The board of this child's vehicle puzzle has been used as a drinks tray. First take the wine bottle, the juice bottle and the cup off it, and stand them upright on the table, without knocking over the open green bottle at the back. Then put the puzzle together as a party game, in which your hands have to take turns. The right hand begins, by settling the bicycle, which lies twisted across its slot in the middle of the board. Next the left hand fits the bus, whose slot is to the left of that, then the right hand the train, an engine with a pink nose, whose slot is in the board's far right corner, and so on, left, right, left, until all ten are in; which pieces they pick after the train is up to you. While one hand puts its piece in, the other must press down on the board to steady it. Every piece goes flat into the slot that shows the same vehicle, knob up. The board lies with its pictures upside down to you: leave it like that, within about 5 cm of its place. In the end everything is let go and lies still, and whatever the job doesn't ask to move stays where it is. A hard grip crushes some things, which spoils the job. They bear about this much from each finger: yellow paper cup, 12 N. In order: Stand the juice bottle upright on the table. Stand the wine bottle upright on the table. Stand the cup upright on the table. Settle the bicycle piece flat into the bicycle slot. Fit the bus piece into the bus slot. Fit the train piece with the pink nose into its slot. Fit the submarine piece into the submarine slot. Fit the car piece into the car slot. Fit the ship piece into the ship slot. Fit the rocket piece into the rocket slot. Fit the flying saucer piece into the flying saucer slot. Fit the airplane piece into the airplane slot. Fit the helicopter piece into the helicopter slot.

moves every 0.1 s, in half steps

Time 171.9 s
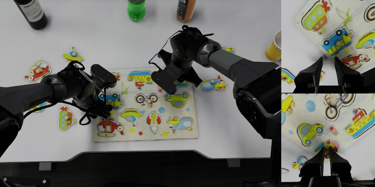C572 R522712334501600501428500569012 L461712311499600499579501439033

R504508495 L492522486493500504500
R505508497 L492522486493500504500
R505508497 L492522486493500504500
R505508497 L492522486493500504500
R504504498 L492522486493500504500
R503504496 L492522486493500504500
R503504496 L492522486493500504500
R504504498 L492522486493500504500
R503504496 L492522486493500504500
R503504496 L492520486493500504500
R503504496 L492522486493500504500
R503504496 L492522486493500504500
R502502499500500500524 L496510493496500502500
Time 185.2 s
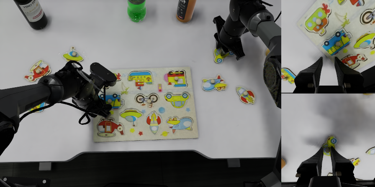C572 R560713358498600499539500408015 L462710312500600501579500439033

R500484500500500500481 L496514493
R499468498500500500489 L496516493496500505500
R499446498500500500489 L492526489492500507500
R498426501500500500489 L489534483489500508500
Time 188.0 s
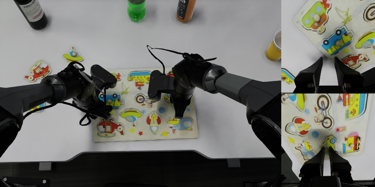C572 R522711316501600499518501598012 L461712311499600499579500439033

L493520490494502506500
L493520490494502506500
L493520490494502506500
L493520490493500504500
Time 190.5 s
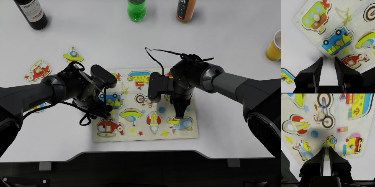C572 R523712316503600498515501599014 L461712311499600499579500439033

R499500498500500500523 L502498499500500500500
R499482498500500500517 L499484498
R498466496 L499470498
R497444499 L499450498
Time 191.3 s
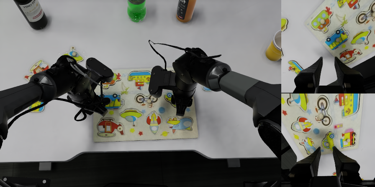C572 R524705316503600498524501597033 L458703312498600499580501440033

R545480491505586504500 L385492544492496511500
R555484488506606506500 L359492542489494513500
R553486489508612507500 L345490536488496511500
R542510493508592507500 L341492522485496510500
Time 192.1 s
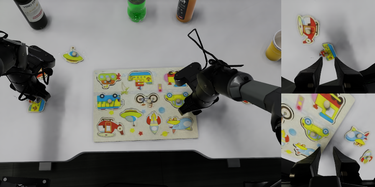C572 R537710312500600499586500551033 L420704319491599487584500446033

R497504504 L483562498
R497496504 L491538496
R497494504 L491522496
R499494503 L491512496
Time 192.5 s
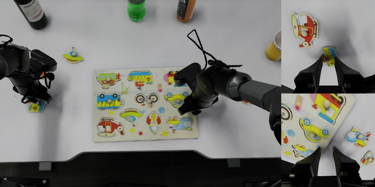C572 R536712312500600499586500551033 L419711320491599488584501445033

R499494503 L490510494
R499494503 L492510493
R499494503 L491508491
R499494503 L492506493
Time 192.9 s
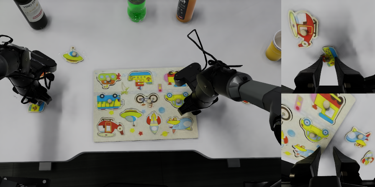C572 R536711312500600500586500551033 L418712319490599487584501445033

R498496501 L495504496
hold
hold
hold
hold
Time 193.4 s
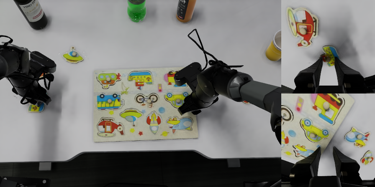C572 R536711313499600500586500550033 L418712319490599486584501445033

R501506497 L500500500500500500467
R502512495497498499500 L500500500500500500467
R502514492495498498500 L502484499500500500481
R502516492494498497500 L502468499500500500489
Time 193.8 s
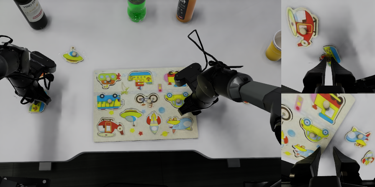C572 R536712312499600500586500550033 L418712319490599486584501445012

R505524488490498494500 L500446500500500500489
R508532485489498492500 L501428502500500500489
R507524487491498496500 L517440518504486500490
R505522488491500496500 L533462532509472500490
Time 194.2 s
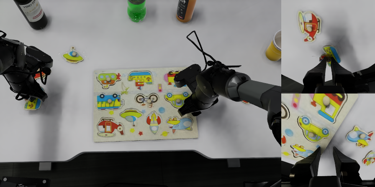C572 R537713312501600498586500550034 L418704319489598486585502447012

R505522488493498495500 L569478556512444498490
R505522488493498495500 L603482572514424497490
R505522488493498495500 L630486573513408495490
R506522490493498495500 L644486568512400493490
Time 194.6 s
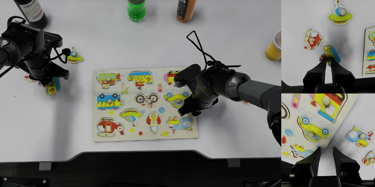C572 R537713312501600498586500550034 L432702331494599491599505484012

R506522490494500497500 L652486554509398491490
R506522490494500497500 L658486544508398489490
R505522488493498495500 L661486529502400487490
R505522488493498495500 L663486519500402487490
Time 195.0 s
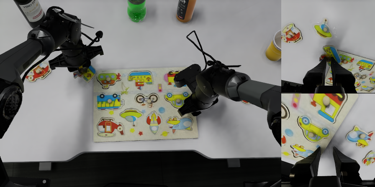C572 R537713312501600498586500550034 L457701339502600494592501539012

R505522488494498497500 L664486505496406484490
R506522490494500497500 L665486495494406485490
R506522490494500497500 L663486482490410485490
R505522488493498495500 L658488473487414484490
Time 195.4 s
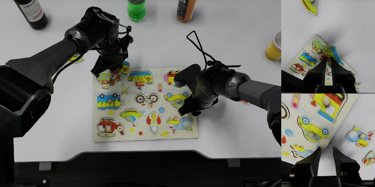C572 R537713312501600498586500550034 L482701340511599496562497579012

R505522488493498495500 L625512471488434486490
R505522488494498497500 L593538475490452490490
R506522490494500497500 L553546485494474494490
R506522490493500495500 L532542496499488494490
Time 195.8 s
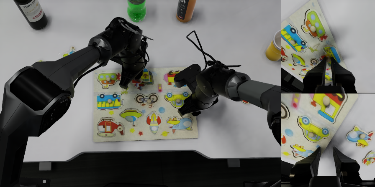C572 R537713312501600498586500550034 L494708336514599494540500591012

R505522488494498497500 L521520500502496495490
R505522488494498497500 L515506499
R506522490494498497500 L512498498
R506522490494500497500 L512494496
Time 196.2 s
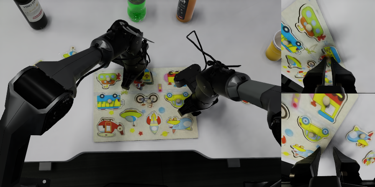C572 R537713312501600498586500550034 L494710337515599495539499592012

R505522488494500497500 L511494494
R505522488493498495500 L511496494
R505522488494498497500 L510496497
R505522488494498497500 L506496499
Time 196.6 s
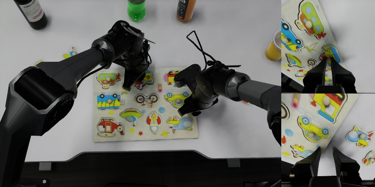C572 R537713312501600498586500550034 L496710336516599494540499592012

R505522488493498495500 L503496501
R505522488493498495500 L501496502
R505522488494500497500
R506522490494500497500
R506522490493498495500
R505522488494498497500
R505522488494498497500
R506522490493498495500
R505522488494500497500
R505522488494500497500 L500500500
R506522490494498497500 L501504497498500501490
R506522490494498497500 L498510496
R505522488493498495500 L498514496496500502490
R505522488494500497500 L498516496
R505522488494500497500 L497514495
R506522490494498497500 L498512496
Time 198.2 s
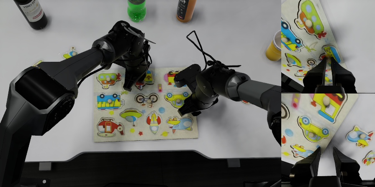C572 R537713312501600498586500550034 L496710336516598494539499592012

R505522488494498497500 L498512496
R505522488493498495500 L498512496
R505522488493500495500 L498512496
R505522488494500497500 L498508496
R506522490494498497500 L499506498
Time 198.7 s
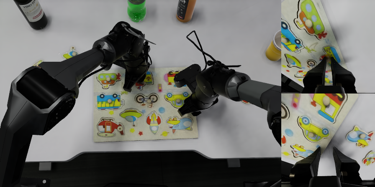C572 R537713312501600498586500550034 L496711335516599493539500592012

R506522490494498497500 L499502498
R505522488494498497500
R503510494496500497500 L498500501500500500523
R502500499500500500500 L496500502500500500523
R501486497 L496484502500500500517
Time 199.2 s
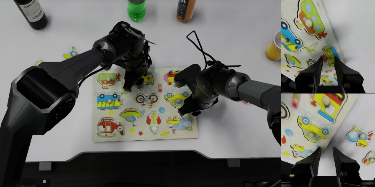C572 R537713312501600498586500550034 L496711335516599493539500592033

R498470496 L497468499
R498450496 L497446499
R500436496 L497426499
R512450505497516499500 L484436491504502503500
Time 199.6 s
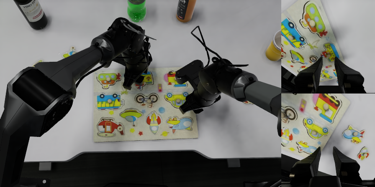C572 R537705312500600499587500550034 L496705335516598493539500592033

R522472511497532499500 L468456479505504504500
R549488523496566500500 L433476452507512510500
R570492533496594502500 L407486432512518514500
R586492538496616502500 L391492420515524515500
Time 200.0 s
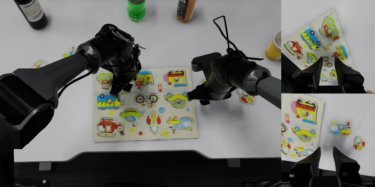C572 R545703316500600498599500515034 L485701326511599494543501590033

R595492537498624501500 L386494416516528512500
R599492531498628501500 L387500413515528510500
R601492527498630501500 L391508411514528509500
R601496518499628503500 L416530434513522507500
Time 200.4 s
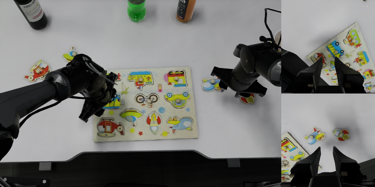C572 R562703320499600499584500446034 L468702310505600498555499584033

R601500514499626503500 L440548453510518506500
R573530508499592503500 L468548479508512502500
R547560507498558501500 L486540491507508501500
R520568503498526501500 L496524500504506500500
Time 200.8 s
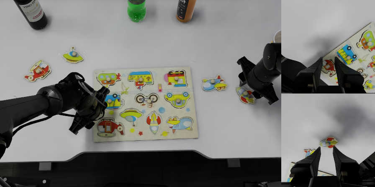C572 R573707322498600500548501412034 L463709306504600502559496581033

R506562499498510501500 L496514500
R504536498 L493508499
R502520499 L492506498
R501510497 L491506496
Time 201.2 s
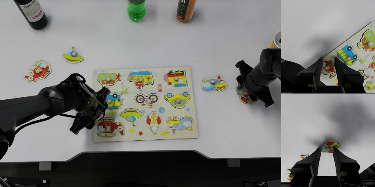C572 R574712322498600500546501411034 L463710306505600502559495580033

R500508496 L492504498
R501508493 L495502498
R502508495
R500506496
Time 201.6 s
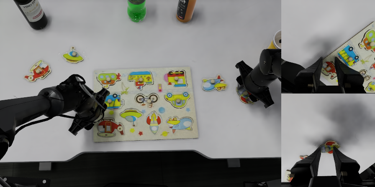C572 R574713322498600500546501411034 L462710306504600502560496580033

R501504497
hold
hold
hold
R500500500500500500467 L497504499498500501500
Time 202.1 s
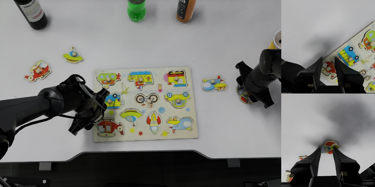C572 R574713321498600499546500411026 L462710305504600502560496580033

R500500500500500500467 L495510496495500503500
R499484498500500500482 L494514494495500503500
R499468498500500500489 L494514494495500503500
R498446501500498500489 L493518492494498506500
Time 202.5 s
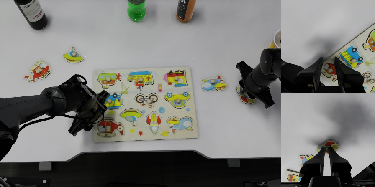C572 R574712321498600499546500411012 L461712305502600500562499579033

R496428502500498500489 L491524487492498507500
R479442507502482499490 L492520489492498507500
R462464509502464499490 L493518490494498506500
R426480510502428499490 L493518490494498506500
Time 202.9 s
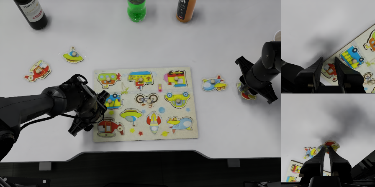C572 R572705321498600499551500414012 L461712305501600499562500579033

R399484511503400501490 L493518490494498506500
R378486505503380501490 L493518490494498506500
R368488496502372499490 L493518490494498506500
R366490484502368499490 L493518490493498504500
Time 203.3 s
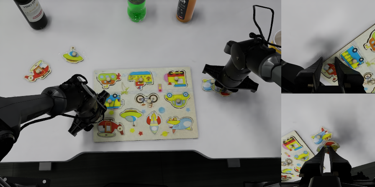C572 R552703322498600499594501466012 L461712305501600499562500579033

R366490475502368499490 L493518490493498504500
R367488465504368498490 L493518490494498506500
R368488458504368498490 L493518490494498506500
R372488444504368498490 L493518490494498506500
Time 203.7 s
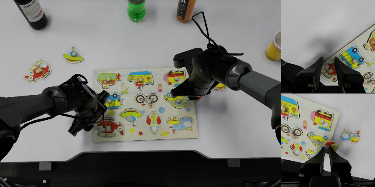C572 R530702317499600499592502538012 L461712305501600499562500579033

R374488436503366496490 L493518490493498504500
R381490428503368496490 L493518490493498504500
R387492422504370498490 L493518490494498506500
R413518436504398498490 L493518490494498506500
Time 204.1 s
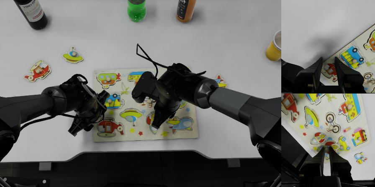C572 R510702305500600499544501590012 L461712305501600499562500579033

R437544450504424498490 L493518490493498504500
R463552474503458501490 L493518490493498504500
R480546493504478503490 L493518490494498506500
R491526500504490503490 L493518490494498506500
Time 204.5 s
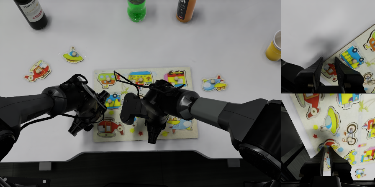C572 R505710300501600498522501597012 L461712305501600499562500579033

R495512503503494501490 L494518489493498504500
R496502502 L493518490493498504500
R496498502 L493518490494498506500
R496498502 L493518490494498506500
R496498502 L494518489493498504500
R497498504 L493518490495498503500
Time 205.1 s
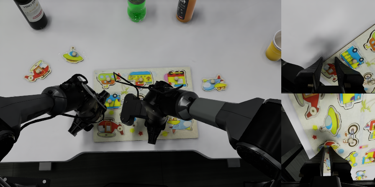C572 R505711300501600498521501598012 L461712305501600499562500579033

R496498502 L493518490496498505500
L494518489494498506500
L493518490493498504500
L493518490495498503500
